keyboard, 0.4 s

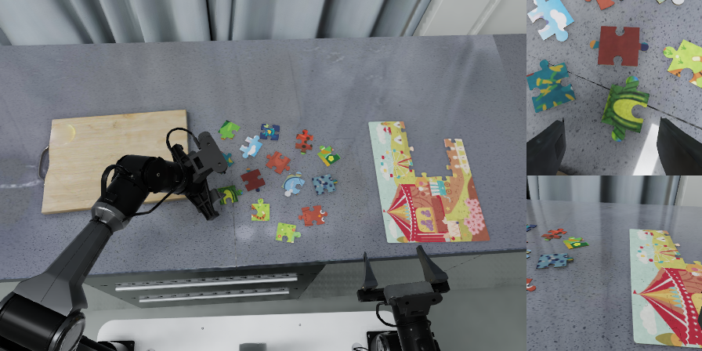R 283 783 182, -9 14 99, 99 -8 10, 104. L -84 781 334, 43 86 29, 49 5 -87, 61. Camera 859, 3 91 41, 100 -3 0

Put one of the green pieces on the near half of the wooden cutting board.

L> d10 f8 w3 k2 e2
